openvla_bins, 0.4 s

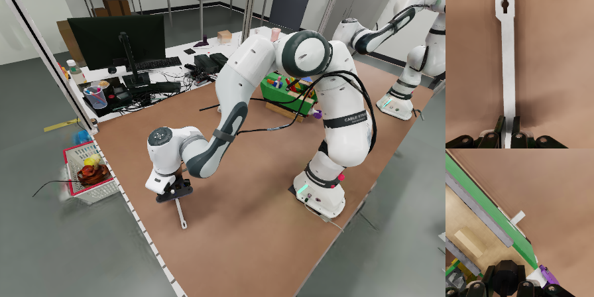R 613 -396 1205, -6 68 73, 97 -13 20, 28. L -195 198 798, -6 67 74, -93 24 -29, 11. Camera 752, 7 -67 -74

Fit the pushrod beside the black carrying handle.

128 128 128 123 180 185 1 128 128 128 128 128 128 0
